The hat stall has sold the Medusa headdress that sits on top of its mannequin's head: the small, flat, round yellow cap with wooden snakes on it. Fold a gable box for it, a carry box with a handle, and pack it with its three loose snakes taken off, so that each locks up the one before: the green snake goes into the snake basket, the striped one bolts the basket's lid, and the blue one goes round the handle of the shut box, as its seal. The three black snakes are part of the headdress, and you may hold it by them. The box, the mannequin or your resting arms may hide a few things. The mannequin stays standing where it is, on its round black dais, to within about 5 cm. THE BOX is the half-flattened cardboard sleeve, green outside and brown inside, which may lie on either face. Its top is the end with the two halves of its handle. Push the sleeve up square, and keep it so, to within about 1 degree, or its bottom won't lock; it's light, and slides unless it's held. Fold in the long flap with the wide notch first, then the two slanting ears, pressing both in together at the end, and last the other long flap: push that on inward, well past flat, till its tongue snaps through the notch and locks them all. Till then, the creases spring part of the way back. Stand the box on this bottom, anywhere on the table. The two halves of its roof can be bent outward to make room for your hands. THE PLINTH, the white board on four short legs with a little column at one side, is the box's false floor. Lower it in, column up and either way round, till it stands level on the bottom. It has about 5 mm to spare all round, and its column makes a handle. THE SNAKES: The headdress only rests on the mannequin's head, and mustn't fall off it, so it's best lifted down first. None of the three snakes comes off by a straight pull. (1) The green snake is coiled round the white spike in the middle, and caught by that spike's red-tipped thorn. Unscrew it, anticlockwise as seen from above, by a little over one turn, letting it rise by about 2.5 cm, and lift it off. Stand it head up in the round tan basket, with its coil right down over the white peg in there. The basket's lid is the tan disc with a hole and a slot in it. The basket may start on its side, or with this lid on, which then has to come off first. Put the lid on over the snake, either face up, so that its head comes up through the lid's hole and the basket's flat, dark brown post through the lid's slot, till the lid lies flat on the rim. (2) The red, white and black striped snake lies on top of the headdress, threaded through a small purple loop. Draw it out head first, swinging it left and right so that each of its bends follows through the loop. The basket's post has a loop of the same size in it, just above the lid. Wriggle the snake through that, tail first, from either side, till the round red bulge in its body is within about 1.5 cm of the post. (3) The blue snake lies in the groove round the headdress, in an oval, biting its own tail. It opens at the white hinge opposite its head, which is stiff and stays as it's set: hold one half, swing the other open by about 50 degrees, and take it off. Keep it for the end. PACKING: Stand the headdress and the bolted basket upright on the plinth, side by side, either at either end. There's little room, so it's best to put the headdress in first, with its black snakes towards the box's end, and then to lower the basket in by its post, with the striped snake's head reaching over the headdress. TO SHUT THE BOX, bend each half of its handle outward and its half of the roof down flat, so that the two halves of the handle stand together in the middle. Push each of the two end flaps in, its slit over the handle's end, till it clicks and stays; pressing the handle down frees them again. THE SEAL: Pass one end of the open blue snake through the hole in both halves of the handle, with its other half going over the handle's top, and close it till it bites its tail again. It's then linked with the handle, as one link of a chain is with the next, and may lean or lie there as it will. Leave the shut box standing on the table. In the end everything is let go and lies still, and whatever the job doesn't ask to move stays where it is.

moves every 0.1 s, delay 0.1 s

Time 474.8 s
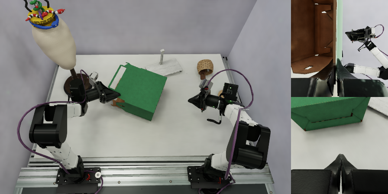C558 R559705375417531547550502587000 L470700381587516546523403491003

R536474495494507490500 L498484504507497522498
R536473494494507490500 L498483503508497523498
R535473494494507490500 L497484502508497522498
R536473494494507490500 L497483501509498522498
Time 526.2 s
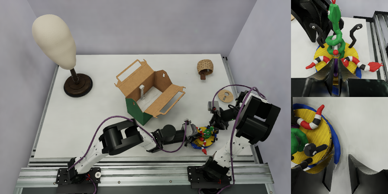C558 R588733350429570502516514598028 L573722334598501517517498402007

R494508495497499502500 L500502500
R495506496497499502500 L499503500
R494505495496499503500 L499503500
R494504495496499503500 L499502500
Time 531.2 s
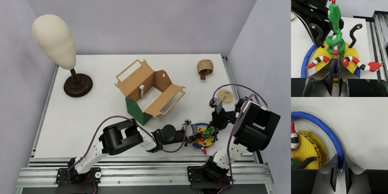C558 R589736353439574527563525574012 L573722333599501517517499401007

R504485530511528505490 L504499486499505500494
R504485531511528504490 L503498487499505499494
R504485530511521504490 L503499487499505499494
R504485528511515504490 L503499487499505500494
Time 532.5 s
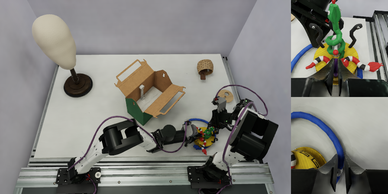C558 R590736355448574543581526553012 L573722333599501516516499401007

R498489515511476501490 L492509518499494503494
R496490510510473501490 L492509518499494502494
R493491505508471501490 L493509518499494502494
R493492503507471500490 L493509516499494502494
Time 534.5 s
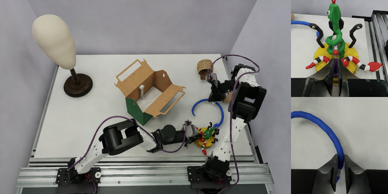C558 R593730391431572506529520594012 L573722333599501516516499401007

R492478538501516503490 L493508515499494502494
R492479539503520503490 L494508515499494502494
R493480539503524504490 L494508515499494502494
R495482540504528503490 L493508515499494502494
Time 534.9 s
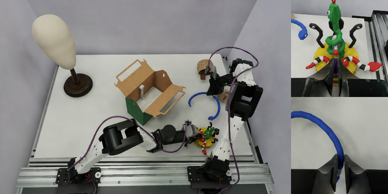C558 R592726399433573513542523588012 L573722333599501516516499401007

R495480538506530503490 L494508515499494502494
R496478533507531502490 L494508515499494502494
R498471535510532501490 L494508515499494502494
R502466539513533499490 L494508515499494502494
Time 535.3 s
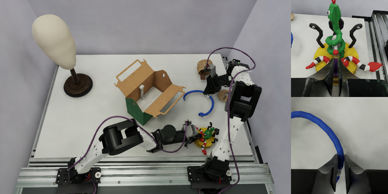C558 R589730403436573524561530573012 L573722333599501516516499401007

R505467540513533498490 L494508515499494502494
R506470539512533497490 L494508514499495502494
R507471539512533497490 L494508513499495502494
R505472538512533497490 L494508512499495502494
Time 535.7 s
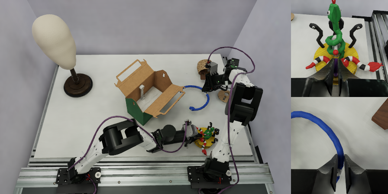C558 R588728407446574540579529554012 L573722333599501516516499401007

R503471537513533497490 L494508512499496502494
R499470537514533496490 L495508511499496502494
R497469536514534496490 L495508511499496502494
R494470536515534496490 L495508511499496502494
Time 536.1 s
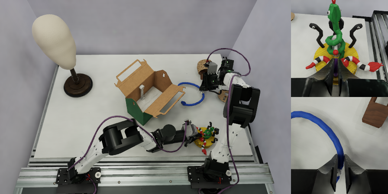C558 R585731410461577550592526530012 L573722333599501516516499401007

R492470535515535497490 L495508511499496502494
R491471534516535497490 L495508511499496502494
R491471534516536498490 L495508510499496502494
R495477533517531498490 L496507507500497502494
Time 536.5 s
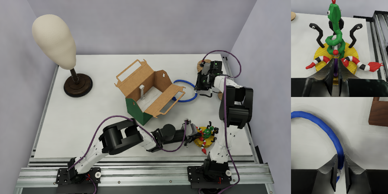C558 R579733411479580556597522505012 L573722334599501517517498401007

R499480532517527499490 L497507504500498502494
R504485529517522499490 L497507502500498502494
R506487527516519499490 L498507502500498503494
R507487525514515499490 L498507502500498503494
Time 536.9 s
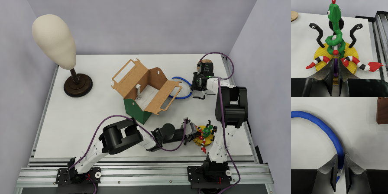C558 R574735414492579561597520488012 L573722336598501518518498402007

R508490523513511499490 L498507502500498503494
R508492521512508499490 L498507502500498503494
R508494520511507499490 L498507502500498503494
R507496518510506499490 L498507502
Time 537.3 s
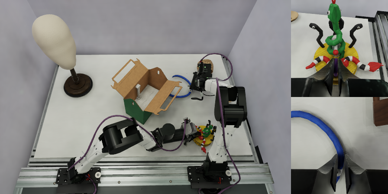C558 R575736416496577564596520482012 L573722336598501518518498402007

R506499516510505499490 L498507502
R505502515509505499490 L498507501
R505502513508505499490 L498507501
R505502511506504500490 L498506501
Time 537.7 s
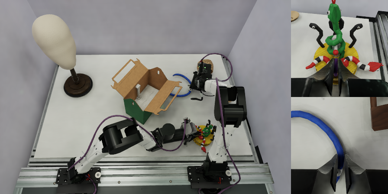C558 R575736418497574567596520482012 L573722336598501519519498402007

R505502509506504500490 L498506500
R504502508505504500490 L498506499
R504502508505504500490 L498506500
R504502507505504500490 L498506500
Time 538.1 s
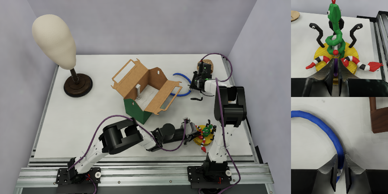C558 R575736418498573568596520482012 L573722336598501519519499402007

R504502507504504500490 L498506499
R504502507505504500490 L498506499
R504502507504504500490 L498506499
R505502507504504500490 L498506499
R504502507504504500490 L498506499
R504502507504504500490 L498506499
R504502507504504500490 L498506499
R504502507504504500490 L498506499
R505502507504504500490 L498506499
R504502507504504500490 L499506499
R504502507504504500490 L499505499
R505495511506504500490 L502491495501502498494
R505488514509504500490 L506477491502504494494
R505484516510504500490 L508470489503504492494
R505485516510504500519 L508470489503504492524
R505485516510504500519 L508470489503504492524
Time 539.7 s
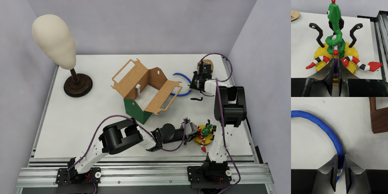C558 R575736418498573568596520482013 L572722336598501520520499402007

R505485515509504500517 L507470490503504492522
R507487514508504499500 L507470490502505491500
R507487513508504499500 L507470490501505491500
R507487513508504499500 L507470489501506491500
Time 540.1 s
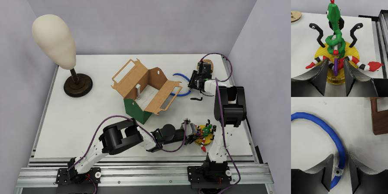C558 R575735419497572569596521482030 L572722337598502521521501402030

R507487513508504499500 L508470488500507491500
R507473507507504499508 L505464486501507490500
R507460502506504499508 L503459485501507489500
R506447495505504500507 L501454484501508489500
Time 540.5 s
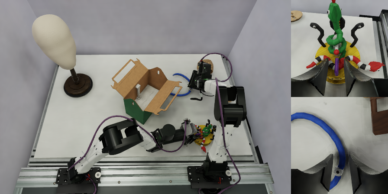C558 R575735419498573569596521482034 L572722337598502522522501402030

R506446497506504500500 L503454484501508488500
R506441501510508503500 L491454482501507488500
R507442504512511506500 L479452481502507488500
R508447503512513509500 L472445480502506486500
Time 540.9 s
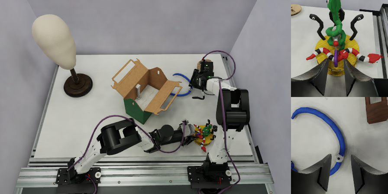C558 R575728414499575567596521479037 L568725335597507522522500402030

R509455504514515511500 L470443481502504488500
R509462505515517512500 L472438483502501488500
R510470506515517512500 L475436483502500488500
R513471512517519512500 L475437483501498490500
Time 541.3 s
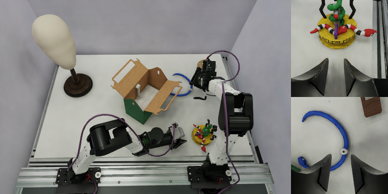C558 R574722411499573568591529470037 L552726332596516525525500403030

R514468516519519512500 L476443481501497492500
R514465519520519511500 L477452481500497494500
R515463520522519511500 L477457478499497495500
R515462521522520512500 L477460478498496496500
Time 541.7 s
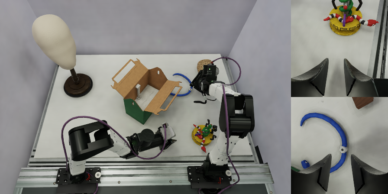C558 R575725410502571570583538459037 L539721330591523534535502406030

R515463520522519511500 L479463479497496496500
R516463520523521513500 L493463483498499493500
R517463520524523514500 L507464487498502489500
R518463519525525516500 L516468489498504487500
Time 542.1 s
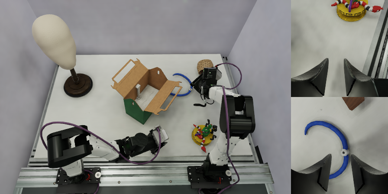C558 R576726410506567574571549450037 L527719328585531542542506410030

R518462520525526516500 L519469488498505486500
R519460520526526517500 L521466487498506485500
R519459520527527517500 L522464487498507484500
R518460519527527517500 L523464486498507483500
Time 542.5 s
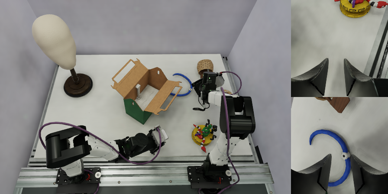C558 R578727410513562577553561441037 L526721328583534544544508410030

R518460519526527517500 L523462486498507483500
R517461518526526517500 L524462486498507482500
R517463517526526517500 L524461487498507482500
R515469515525526517500 L524461487498507482500
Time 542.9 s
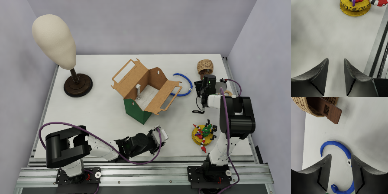C558 R581725412523556580529574440037 L526721328583534544544508410030

R513473514524526517500 L524461486498507482500
R513478514523525518500 L524461486498507482500
R514483513522525518500 L524461487498507482500
R515489513519521514500 L524461486498507482500
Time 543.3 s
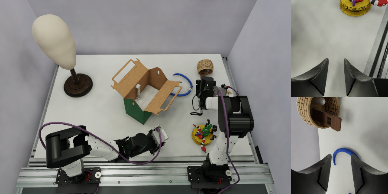C558 R583725414533550580506584445037 L526721328583534544544508410030

R514491514517516510500 L524461486498507482500
R512491514515512507500 L524461487498507482500
R510488513514509504500 L524461487498507482500
R509484513514507503500 L524461487498507482500
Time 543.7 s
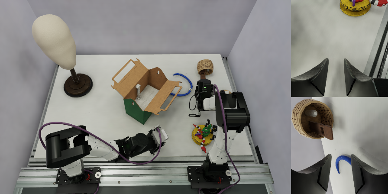C558 R585730415539550578491586449038 L526721328583534544544508410030

R509482514514506502500 L524461486498507482500
R509482514514506502500 L524461486498507482500
R509483514513506502500 L523461488499507483500
R509482514513506502500 L523462489499506483500
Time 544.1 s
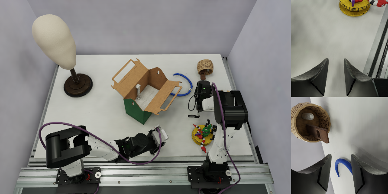C558 R586733416540549578488587452038 L526721328583534543544507410030

R509479513512506501500 L523461490500506483500
R509477513512505500500 L522462490500506483500
R508477512511504500500 L522461490500506483500
R508477511510504500500 L522461490500506483500
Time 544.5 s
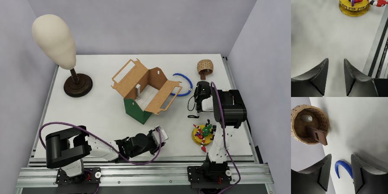C558 R586734416540548578486587453038 L526721328583534543544506410030

R508477511510504500500 L522461490500506483500
R508477511510504500500 L522461490500506483500
R508477511510504500500 L522462490500506483500
R508477511510504500500 L522462490500506483500
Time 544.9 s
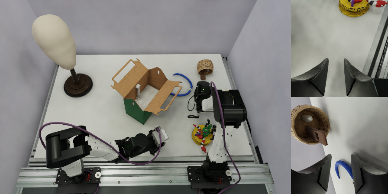C558 R586734416540548578486587454037 L526721327584534543543506410030

R508477511510504500500 L519465493500505485500
R508477511510504500500 L517469496501504487500
R507478511510504500500 L515471497501503488500
R504480510509503500500 L515471497501503488500
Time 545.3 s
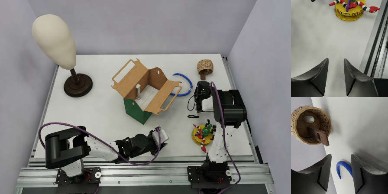C558 R586733417541546578485588456037 L528719326586531541542503409030

R503484508507502500500 L515471498501503488500
R502488506504501500500 L515471498501503488500
R501491505503500500500 L515471498502503489500
R501491504503500500500 L515471498502503489500
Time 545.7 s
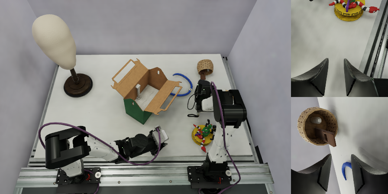C558 R587730418543543579484590460038 L528719326586531541542503409030

R500492504 L515471498502503489500
R500492504 L515471498502503489500
R501492504 L515471498502503489500
R501492504 L514473498502503489500
R500492504 L511478499501502491500
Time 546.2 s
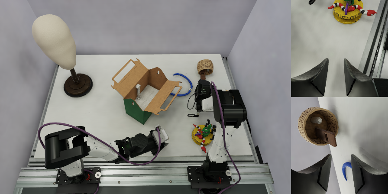C558 R587730418543543579484590460038 L529716325587528540541502409030

R500492504 L507487499501501494500
R500492504 L503494499500501497500
R500492504 L502496500
R500492504 L502497500
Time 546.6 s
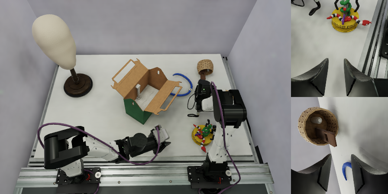C558 R587730418543543579484590460038 L531712325589523539540501408030

R501493503 L502497500
R500493503 L501497501
R500495502 L501497501
R500496501 L501497501
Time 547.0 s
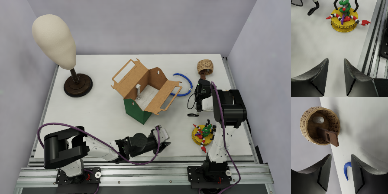C558 R587729419543542580484591461038 L531712325590523538539500408030

R500496501 L501497501
R506496507 L501497501
R511496513501499500500 L501497501
R510497512 L501498501
R512502511 L501498501
R508508509497496499500 L501499501
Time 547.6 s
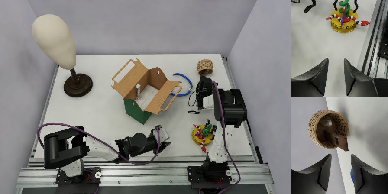C558 R590726423544539581484592465038 L531712325590522538539500408030

R506509510497495499500
R504509507496495499500
R502510505496496499500
R501509505496496499500
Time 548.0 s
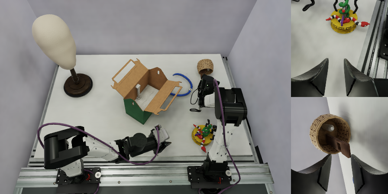C558 R593726425544538581484592465038 L532711325590522538539500408030

R502509507496497499500
R503510507496497499500
R505510507496497499500
R504510504496497499500
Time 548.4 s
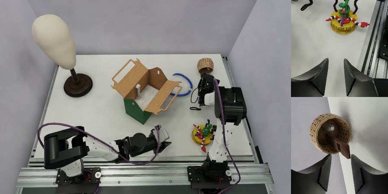C558 R593726428543538582484592466038 L532711325590521538539500408030

R502511501496497499500
R500510499496497499500
R499510499496497499500
R499509499496497499500
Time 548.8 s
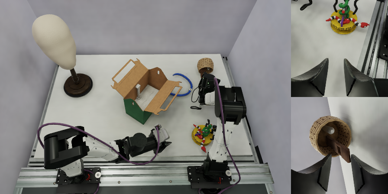C558 R594727429544538582484592465038 L532711325590521538539500408030

R499508499496497499500
R499508499496497499500
R499508499496497499500
R499508499496497499500
R499508499496497499500
R499507498497497500500
R499507498497497500500
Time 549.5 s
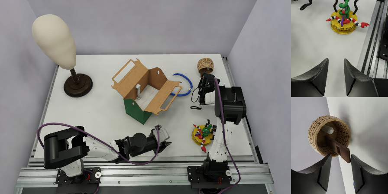C558 R594727429543539581485592464038 L532711325590521538539500408030

R500506498497498500500
R500506498497498500500
R500506498497498499500
R500506499
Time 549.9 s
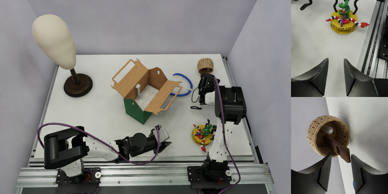C558 R594727429543539581484592464038 L532711325590521538539500408030

R500505499
R500505499
R500505499
R500505499
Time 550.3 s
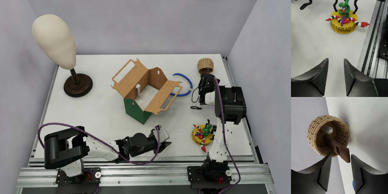C558 R594728429542539581485592463038 L532711325590521538539500408030

R500505499
R500505499
R500504499
R500503499
hold
